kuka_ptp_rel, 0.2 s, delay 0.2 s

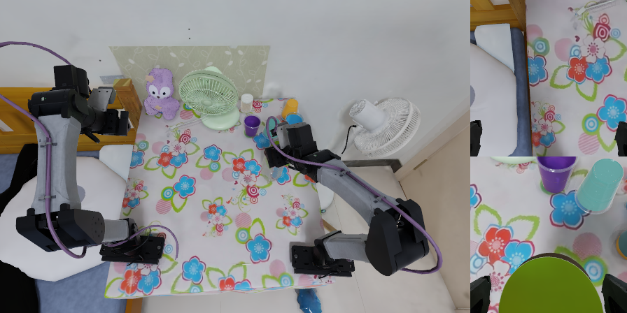R joints 27 74 48 -20 0 0, 325 -148 172, 63 31 -71, 44 -90 0, 75. L joints 13 74 91 -78 5 10, 276 360 313, 48 2 -88, 3 -100 -1, 90. Camera -175 -13 909, 53 1 -85, 6 -100 3

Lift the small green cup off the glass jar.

R: PTP_REL {A1 0.31, A2 -0.07, A3 -0.10, A4 0.13, A5 0.54, A6 0.58}
R: GRIP(72.4)
